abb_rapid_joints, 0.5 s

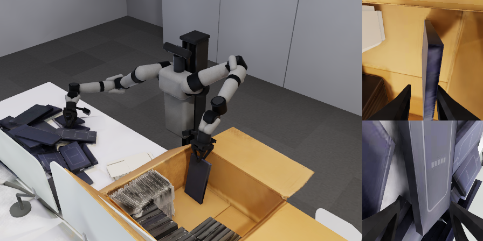R joints -5 52 22 -90 -34 -68 -44, 542 -351 61, 58 55 -60, 33 51 79, 58. L joints -35 128 -27 -115 22 -15 -62, 394 475 211, 21 3 -98, -98 1 -21, 29. Torso joints 437. Base. Camera 1356 1270 1263, -60 -57 -56, -69 73 0
T_ROB_R: MoveAbsJ [-5.0,52.5,22.1,-89.7,-34.0,-68.4,-43.9], vmax, fine, tool0;
T_ROB_R: g_MoveTo 58.5;
T_ROB_L: MoveAbsJ [-35.2,127.7,-27.2,-114.9,22.5,-15.3,-62.4], vmax, fine, tool0;
T_ROB_L: g_MoveTo 29.3;
Set_torso [437.4];
Set_base [0.0,0.0,0.0];

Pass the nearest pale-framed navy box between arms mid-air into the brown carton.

T_ROB_R: MoveAbsJ [-8.0,46.8,18.8,-87.0,-43.1,-68.8,-39.2], vmax, fine, tool0;
T_ROB_R: g_MoveTo 60.2;
T_ROB_L: MoveAbsJ [-37.4,128.7,-26.6,-114.2,25.1,-16.5,-65.9], vmax, fine, tool0;
T_ROB_L: g_MoveTo 30.1;
Set_base [-0.1,0.1,0.0];
